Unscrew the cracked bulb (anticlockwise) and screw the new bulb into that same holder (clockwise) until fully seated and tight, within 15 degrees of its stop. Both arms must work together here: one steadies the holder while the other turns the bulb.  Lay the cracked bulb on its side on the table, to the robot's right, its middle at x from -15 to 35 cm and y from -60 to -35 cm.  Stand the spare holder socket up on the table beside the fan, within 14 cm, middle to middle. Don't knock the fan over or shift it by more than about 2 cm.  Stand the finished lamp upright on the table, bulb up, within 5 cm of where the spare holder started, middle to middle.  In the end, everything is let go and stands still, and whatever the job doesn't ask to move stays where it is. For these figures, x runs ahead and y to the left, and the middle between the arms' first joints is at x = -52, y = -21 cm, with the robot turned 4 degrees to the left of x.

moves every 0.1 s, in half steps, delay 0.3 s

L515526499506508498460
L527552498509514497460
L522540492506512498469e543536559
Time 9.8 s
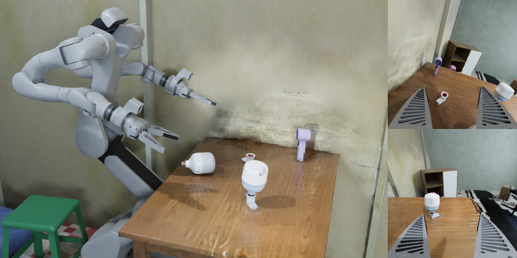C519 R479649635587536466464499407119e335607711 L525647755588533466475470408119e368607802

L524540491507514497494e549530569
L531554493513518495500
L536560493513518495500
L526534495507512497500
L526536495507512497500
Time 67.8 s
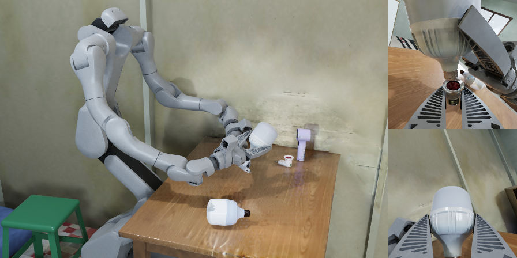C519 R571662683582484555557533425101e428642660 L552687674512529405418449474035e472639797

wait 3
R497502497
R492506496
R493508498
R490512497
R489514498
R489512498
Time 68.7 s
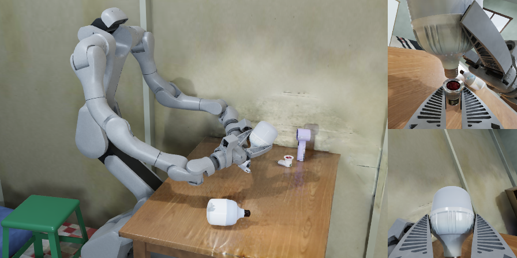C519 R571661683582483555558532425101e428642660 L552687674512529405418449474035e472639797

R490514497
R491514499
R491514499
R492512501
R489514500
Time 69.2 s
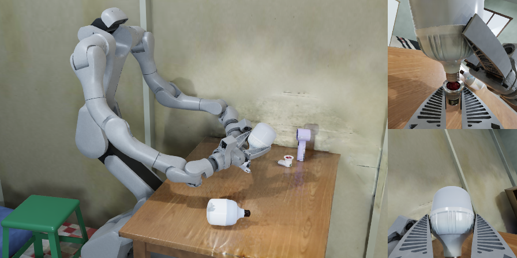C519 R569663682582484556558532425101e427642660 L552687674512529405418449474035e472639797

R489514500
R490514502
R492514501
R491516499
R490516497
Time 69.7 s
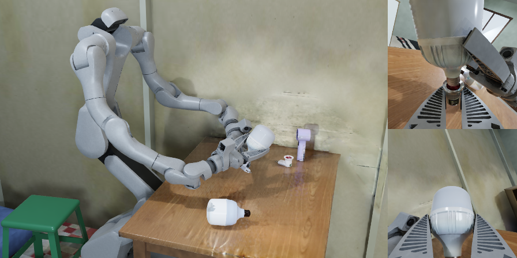C519 R568665682581483556558531425101e427643660 L552687674512529405418449474035e472639797

R492512496
R492512496
R492514496
R492514496
R492514496
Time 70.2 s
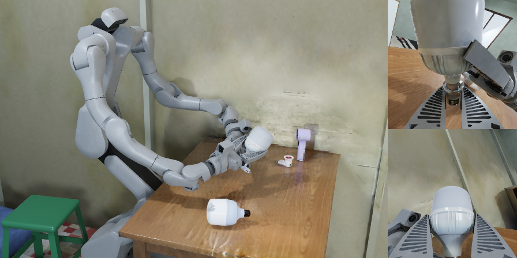C519 R566667682581484556558532425101e427643661 L552687674512529405418449474035e472639797

R500500500500500500490
R500500500 L504496500
L504496499
hold
hold
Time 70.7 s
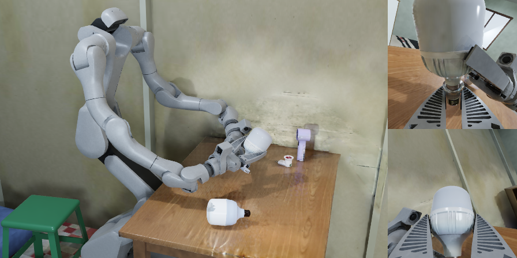C519 R565668682581483556558531425101e427643662 L552688674512530405418449474035e472639797

R498504501500500500521
R498504501500500500521
R500502500500500500514
hold
hold
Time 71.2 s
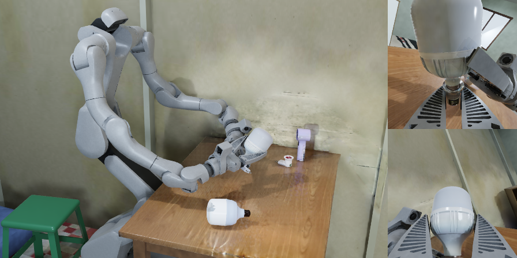C519 R565668681581483556558531425117e427643662 L552687674512530405418449474035e472639797

hold
hold
R475504484
R451510467
R449522466
R445526467497500503500
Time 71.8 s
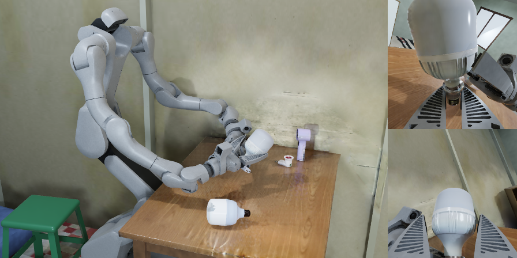C519 R564667681581482556559530425119e426643661 L552687674512529405418449474035e472639797

R439524463492500501500
R433526457489500500500
R457518471494500500500
R457516471484502497500 L501502497502502495490
R446514463469502492500 L505502496504502488490
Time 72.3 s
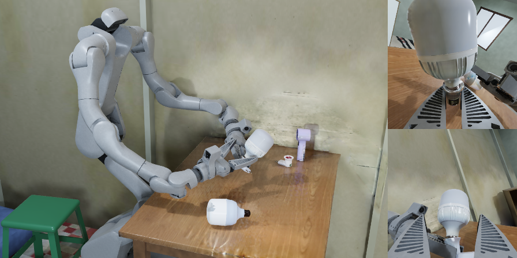C519 R551670671581484557559526423119e415645655 L552687674512529405418449474035e472639797

R460516472479502495500 L506504500503500490490
R471514479479502495500 L504504499503502490490
R469514480469502492500 L503506497505502485490
R465512470462502491500 L510506492508504476490
R464512471462502491500 L513508489511506466490
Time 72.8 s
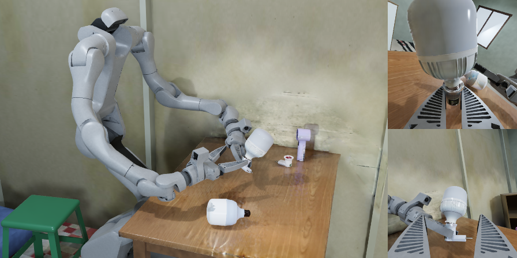C519 R542672665581490558559509420119e406645649 L553688673513530405414456474035e473639797

R464510471464502490500 L517508487512506464490
R462512473464502490500 L517506489510504464490
R462510473462502491500 L517504487510506464490
R463510475462502491500 L513506489512506464490
R463512475464502490500 L517506489512504464490
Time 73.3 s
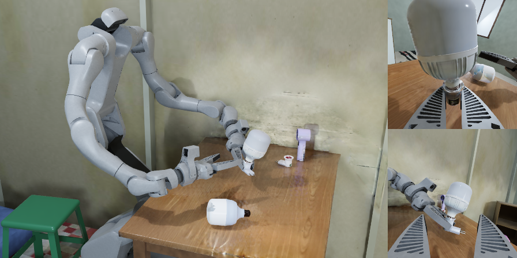C519 R535674658581501558557476421119e398642643 L556689670518534408405483475035e473639796

R461512476464502490500 L515504488510506464490
R461510476464502490500 L515506488510506464490
R461512476465502492500 L517506489512506464490
R462512478465500492500 L517506487512506464490
R461512480465500492500 L517506489510504464490
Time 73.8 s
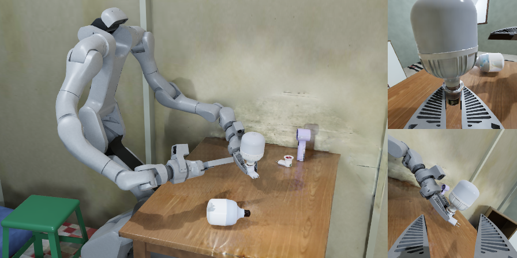C519 R527675651583512554551445433119e387638637 L560691666525536410403517481035e475638796

R460512479464502490500 L517506487510504464490
R459514481465502492500 L517506487512506464490
R460514483465500492500 L517504487512506464490
R462518478465502492500e457490510 L517504489510506464490
R470518481467502491500e461494515 L517506487510506464490
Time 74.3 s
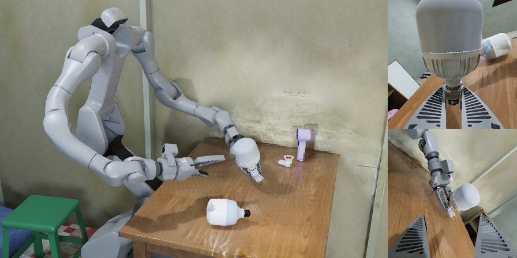C519 R519676645586520547543422455119e377634634 L563693662532536412414549489035e477637794

R479520489467504493500 L519506489510506464490
R500522494467504491500 L519504489510506464490
R516526503467502491500 L519504489512504464490
R534522506467504491500 L517502487511504466490
R540518511471504490500 L515502490509504471490
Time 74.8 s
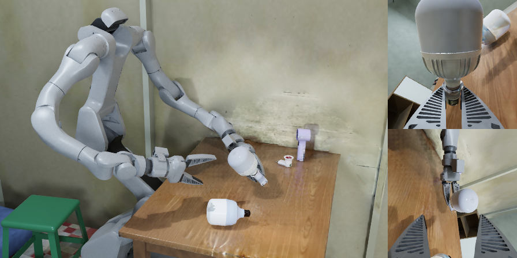C519 R515679640588527539535408484119e369633637 L567695658539533414434575499035e481635792

R535508508479502491500 L512502493507504478490
R531504503485502493500 L511500494506502481490
R529504502485502493500 L511500494504502483490
R526504501487502494500 L509502495503502486490
R522502501490502495500 L507500497504502488490
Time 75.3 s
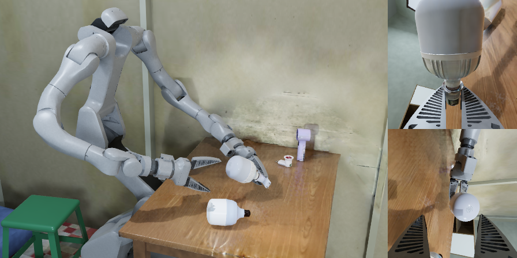C519 R522685642590529531529404506119e370636641 L570696656543529415454589507035e484633789

R518500502490502495500 L505500496503500490490
R515498501492502496500 L506500498504500492490
R511498500 L506502500
R506498500 L511502500503500490490
L512506498504502483490
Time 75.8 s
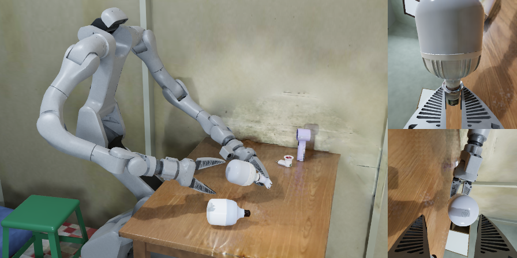C519 R526686643592529527526405515119e372638643 L571697654544528415463592510035e486632786

L511504496506502481490
L509500497505500485490
L508500499502498495490
L507500502
L505498502
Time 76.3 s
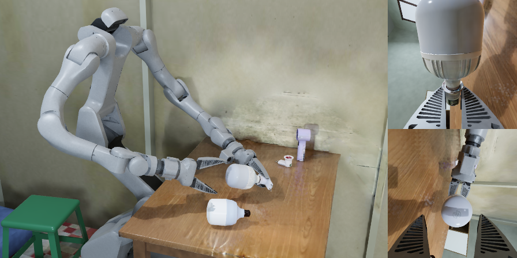C519 R527686643592529527526405515119e372638643 L572697653546525415474595514035e487631784

L503498503
L503500503
L504504505
L503502503
hold
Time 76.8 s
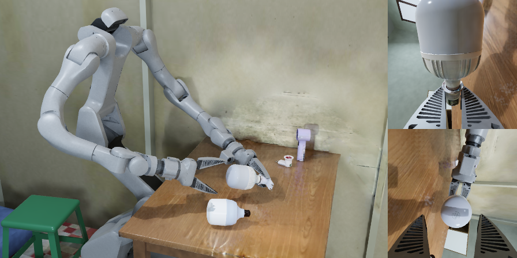C519 R527686643592529527526405515119e372638643 L572697653546525415474596514035e487631784

hold
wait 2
R527498505497498499500
R548494510
R543490501
R535498502
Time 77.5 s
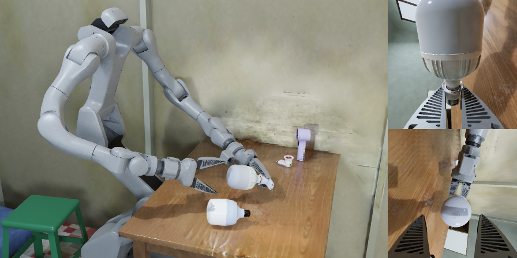C519 R529686645592529528525405516119e374639643 L573697653546525415474595514035e487631784

R530510506
R529508504
R524506502
R517504500
R515504499
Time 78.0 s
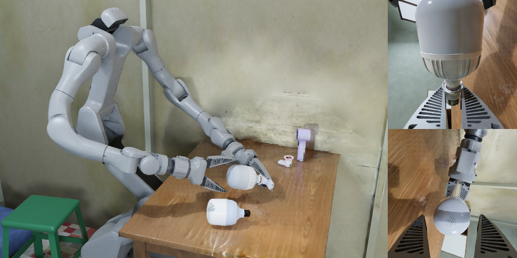C519 R538686647592529528525405516119e381641644 L573697653546525415474595514035e487631784

R513506500
R511504500
R508504499
R508506499
R511506500
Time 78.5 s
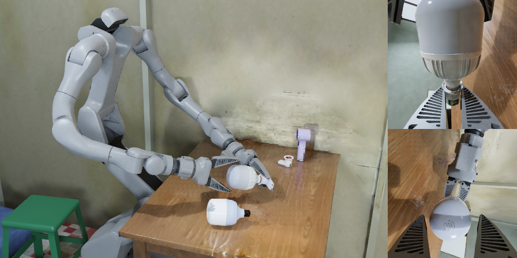C519 R542687648592528528525404516119e385642645 L573697653546525415474595514035e487631784

R506504500
R503502497500500500493
R499504496500500500493
R497504499500500500486
R498504501500500500486
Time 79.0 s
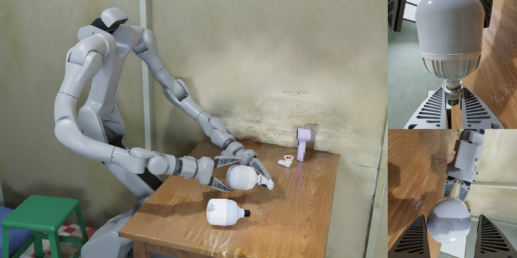C519 R543687648592528527524404516116e387643645 L573697653546525415474595514035e487631784

R498504501500500500486
R498502501500500500486
R498502501501500502486
R498502501501500502486
hold
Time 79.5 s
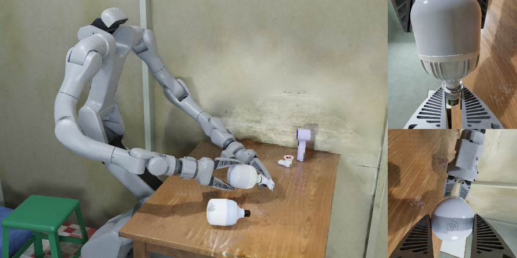C519 R544687648592528527524404517097e387643645 L573697654547525415474595514035e487631784

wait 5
R503502501508502504490
R507504502517506504490
R508504504536512512490
R504502500553516517490 L496498495
R503500501558518519490 L493496494
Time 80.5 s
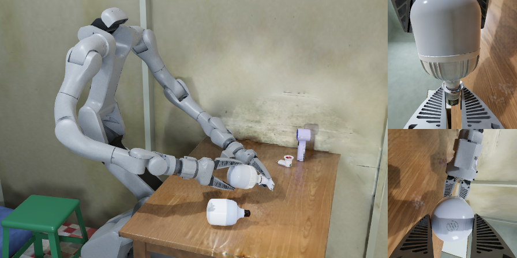C519 R544688648592528527526404510097e387643646 L574697654547526416474595514035e487631784

R503500501560518518490 L493496494
R503502501562520517490 L493498494
R501502502560520518490 L492498495
R501502502560520518490 L491498493
R501502502560520518490 L491498493
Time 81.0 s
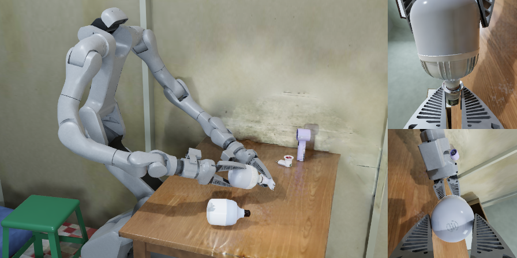C519 R544688648592529527539418457097e390646653 L574697654548526416474595514035e487631784

R501500502560520518490 L491500493
R501500504562520517490 L491500493
R500500500500500500490 L491498493
R500500500500500500490 L491498493
R497496499514504503490 L491498493
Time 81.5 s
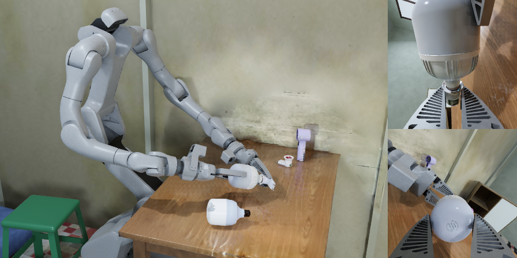C519 R544688648592529527537461416097e391648662 L574697654548526416474595514035e487631784

R499498503510502503490 L493498494
L493498494
L492498495
R496496500 L493498494
R493496498 L493498494
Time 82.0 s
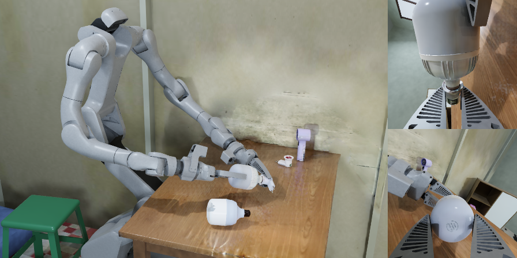C519 R544689648592530527537461416097e391649663 L574698654547526416474595514035e487631784

R491496499 L493498494
R489494500 L496498495
R489496500
R489498500
R489498500 L503500503
R489498500 L506500504
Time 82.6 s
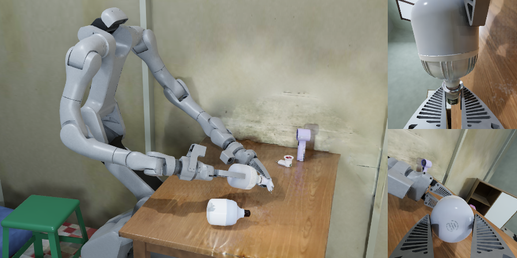C519 R543688648592529527537461416097e390649663 L573697653546525415474595514035e487631784

R492498501 L507500506
R494500502 L509500507
R494500502 L509502507
R494502502 L511502507
R494502502 L509502507
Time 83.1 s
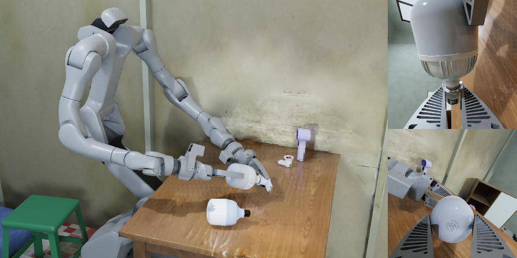C519 R542687647592529527537461415097e389648663 L571697652545525414474595514035e487631784

R495500504 L509502507
R497500503 L511502507
R496500501 L511502507
R496502501500498500524 L512502508
R497500503500498500524 L512500508
R498498501500500500517 L508500505
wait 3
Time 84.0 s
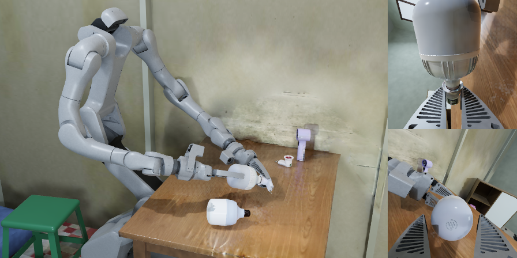C519 R541687648592529527537461416118e388648663 L573697653547525415474595514035e487631784

hold
R471494491
R445484484
R450490491
R449486494
R442474487
R436476488
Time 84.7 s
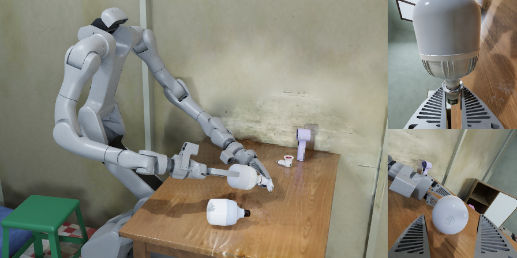C519 R534685645592529526537461415119e382647663 L573697653547525415474595514035e487631784

R439470491 L498500511496498501490
R442464492 L498500522495496504490
R446464492 L495504527495494508490
R468484499 L492506548488488515490
R489500504 L491508567484482519490
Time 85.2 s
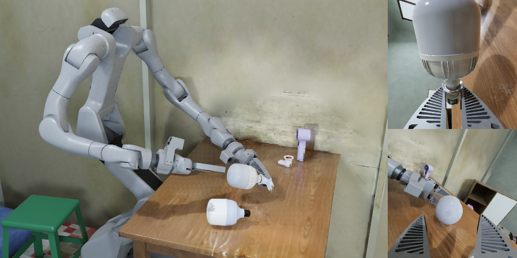C519 R520675640592529526536461415119e371644662 L573696655547524415473596512035e485632786

R498502505 L488516547492488514490
L483516547490490514490
L490506564484484519490
L486510554488488515490
L482514554488488515490
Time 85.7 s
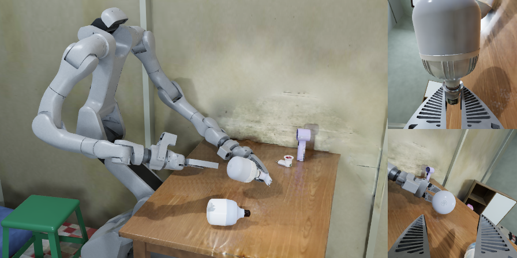C519 R516673640592529527537461416119e366642662 L572696666554521419461592498035e477637794

L486510567484484519490
L488512554488486515490
L485512552488486515490
L488506566484484519490
L485510552487488516490
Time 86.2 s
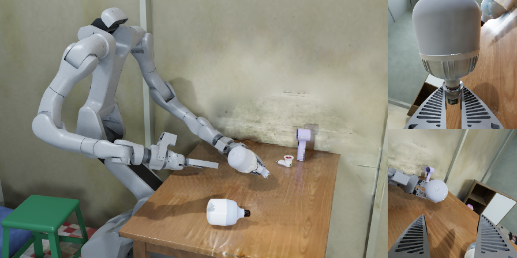C519 R516673640592529527537461416119e366642662 L571697681562519424451585481035e467639803

L483514551489488517490
L486508565484484521490
L485510552488488515490
L483514551488488515490
L488508564484484519490
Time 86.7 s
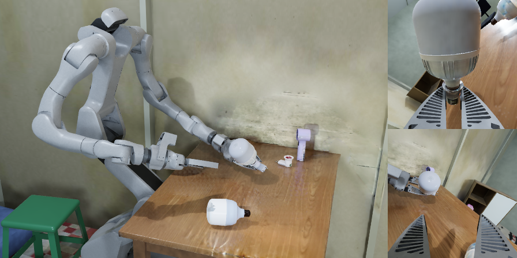C519 R516673640592529527537461416119e366642662 L570696697570518431443573462035e457641810

L484508549487488516490
L481510547487488516490
L487508562484484519490
L487510550487488516490
L484510549487488518490
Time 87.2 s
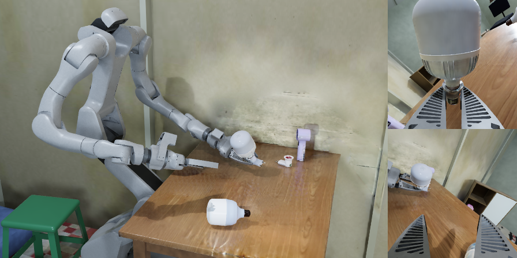C519 R516673640592529527537461416119e366642662 L568697710575519437440561447035e447641815

L484506561484484519490
L486506548488488515490
L484514544487486518490
L489514555481482522490
L487512535486488514490
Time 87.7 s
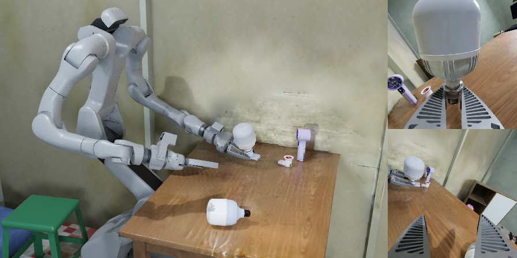C519 R516673640592529527537461416119e366642662 L566698725580523445441545433035e437640819

L488518524488488513490
L491520529482484520490
L494516524488488513490
L492518514490490512490
L494520517487486516490
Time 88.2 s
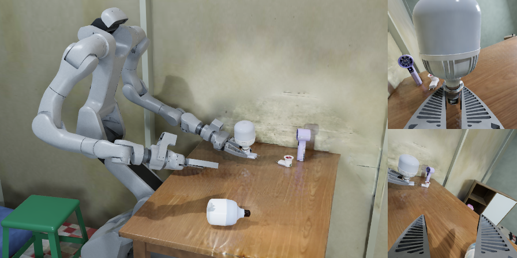C519 R516673640592529527537461416119e366642662 L565701735584528453446525420035e429639819

L496518517486486514490
L497512510490492508490
L497510510494494507490
L497512510495494508490
L496510508492492507490
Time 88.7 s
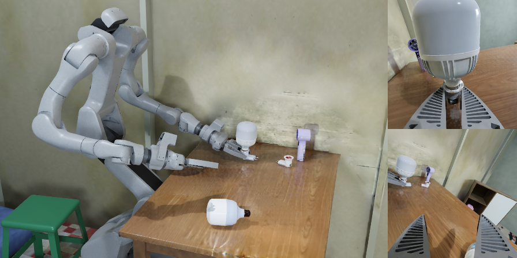C519 R516673640592529527537461416119e366642662 L564704739585532458452513413035e425640816

L498508507492492507490
L497510510494494507490
L497508510494494507490
L498508507494494507490
L499504503
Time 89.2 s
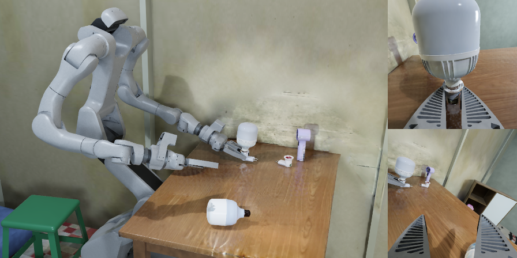C519 R516673640592529527537461416119e366642662 L564707741585535461456505410035e424641815

hold
hold
hold
L501504502
L501508502
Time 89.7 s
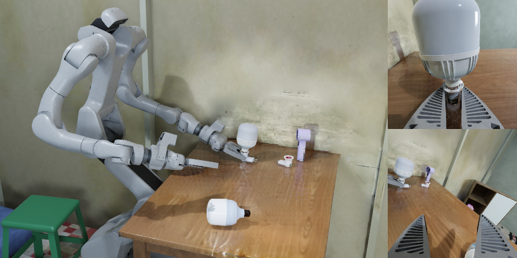C519 R516673640592529527537461416119e366642662 L564708741585537462459502409035e423641814

L500508500
L501508497
L501510497
L500506496
L498508494
L500500500
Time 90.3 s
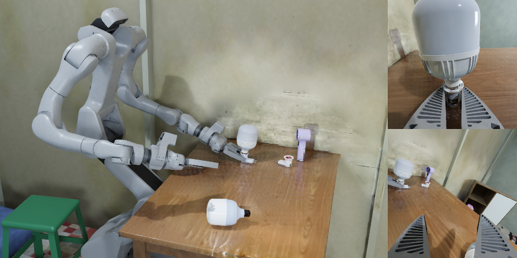C519 R516673640592529527537461416119e366642662 L564710742585537463459502409035e423642813

hold
hold
L499502496
L499502496
hold
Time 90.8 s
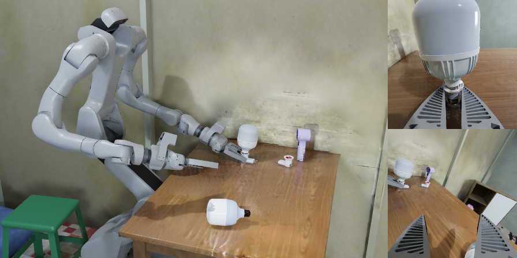C519 R516673640592529527537461416119e366642662 L564710743585537463459502409034e424642813

L499502498500498500539
L500502500500498500539
L500500500500500500534
L501500502500500500508
hold
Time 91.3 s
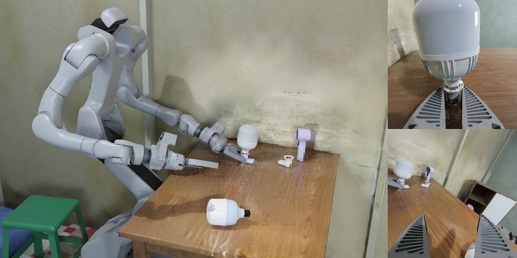C519 R516673640592529527537461416119e366642662 L564710742585537463459501409064e423642813

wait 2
L483490506
L465482515
L443468523
L428458531
L421452534
